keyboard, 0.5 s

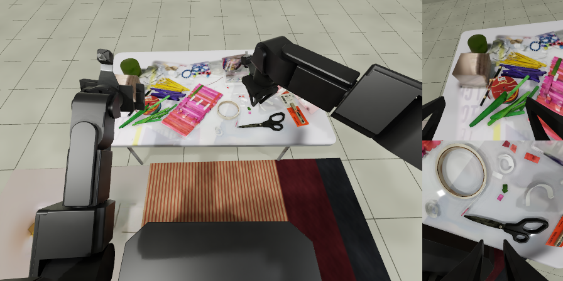R 142 447 402, 0 100 0, 91 0 42, 24. L -253 386 391, -12 54 84, 99 16 4, 99. Base. Camera 549, 0 86 50, 100 0 0

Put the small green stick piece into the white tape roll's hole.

R> x1 B 24 4 0.0
